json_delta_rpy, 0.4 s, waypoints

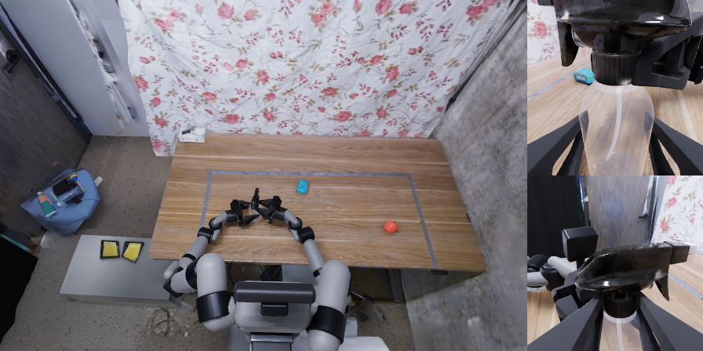R 466 68 131, 34 94 1, 94 -34 1, 31. L 468 73 76, 28 -96 0, -96 -28 -1, 55. Camera -148 17 1298, 55 2 -83, 3 -100 0

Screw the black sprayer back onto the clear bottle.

{"right": {"position": {"x": -3.9, "y": -0.6, "z": -3.8}, "rotation": {"roll": -0.4, "pitch": 0.6, "yaw": -21.0}, "grip": 0.25}, "left": {"position": {"x": -1.9, "y": -0.1, "z": -1.0}, "rotation": {"roll": -0.2, "pitch": 0.2, "yaw": 13.4}, "grip": 0.15}}
